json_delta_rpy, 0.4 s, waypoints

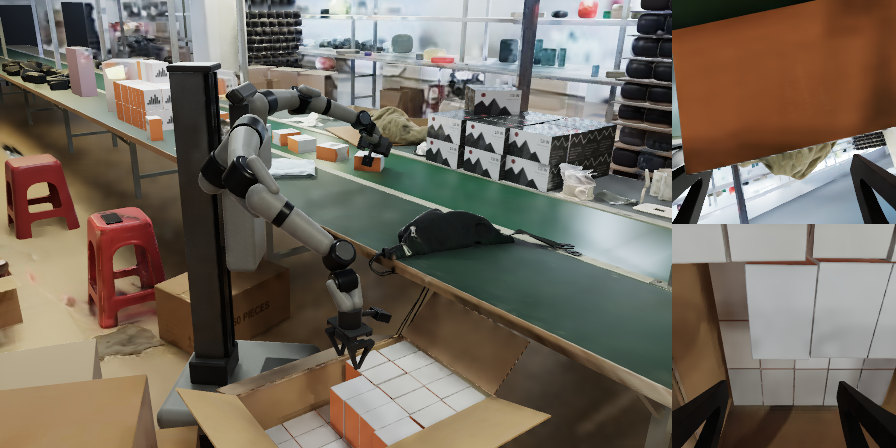R 354 -483 313, -1 -2 -100, 63 -77 1, 68. L 352 724 533, -2 78 -62, -96 16 23, 89. Camera 455 -1688 1092, -10 93 -34, 99 11 0

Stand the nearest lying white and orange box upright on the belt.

{"left": {"position": {"x": -9.3, "y": 5.6, "z": -2.3}, "rotation": {"roll": -1.0, "pitch": 0.6, "yaw": 1.7}, "grip": 1.00}}
